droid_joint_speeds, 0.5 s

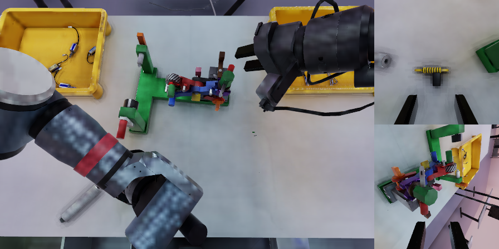R joints -77 -81 76 -109 63 -21 -47, 398 -114 231, 27 69 -67, 23 62 74, 29. L joints -82 24 -112 -113 45 101 -96, 181 147 49, 30 46 -84, 85 -53 1, 45. Camera 143 3 602, 29 0 -96, 1 -100 0

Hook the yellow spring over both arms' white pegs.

[0.00, 0.00, 0.00, 0.00, 0.00, 0.00, 0.00, 0.36, 0.03, 0.01, -0.05, 0.10, -0.05, -0.10, 0.05, 0.25]
